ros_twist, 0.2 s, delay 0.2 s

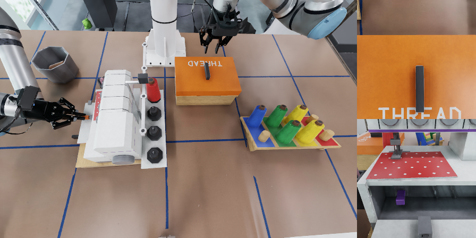R 511 -355 128, -2 85 -52, 100 2 1, 14. L 263 204 246, 0 0 -100, -1 -100 0, 45. Camera 801 6 705, -41 7 -91, 6 100 5

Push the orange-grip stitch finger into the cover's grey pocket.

right_twist: {linear: {x: -0.001, y: 0.009, z: -0.001}, angular: {x: 0.00, y: 0.00, z: 0.00}}
right_gripper: {position: 0.000}
left_twist: {linear: {x: 0.000, y: 0.000, z: 0.000}, angular: {x: 0.00, y: 0.00, z: 0.00}}
left_gripper: {position: 0.045}
